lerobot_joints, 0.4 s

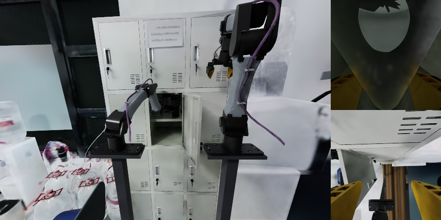R joints -13 77 97 -83 -5 -10, 276 -275 311, 47 -1 -88, -1 -100 0, 93. L joints -16 153 95 57 -2 0, 648 49 58, 97 -24 -3, -24 -97 0, 78. Camera -395 7 274, 97 5 -23, 5 -100 -3
{"right_j1.pos": -12.5, "right_j2.pos": 77.1, "right_j3.pos": 97.0, "right_j4.pos": -82.6, "right_j5.pos": -5.5, "right_j6.pos": -10.3, "right_grip.pos": 100, "left_j1.pos": -16.2, "left_j2.pos": 153.2, "left_j3.pos": 94.6, "left_j4.pos": 56.9, "left_j5.pos": -2.3, "left_j6.pos": -0.4, "left_grip.pos": 84}

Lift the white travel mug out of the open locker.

{"right_j1.pos": -12.5, "right_j2.pos": 77.1, "right_j3.pos": 97.0, "right_j4.pos": -82.6, "right_j5.pos": -5.5, "right_j6.pos": -10.3, "right_grip.pos": 100, "left_j1.pos": -16.2, "left_j2.pos": 145.7, "left_j3.pos": 83.7, "left_j4.pos": 59.8, "left_j5.pos": -2.3, "left_j6.pos": -0.6, "left_grip.pos": 71}
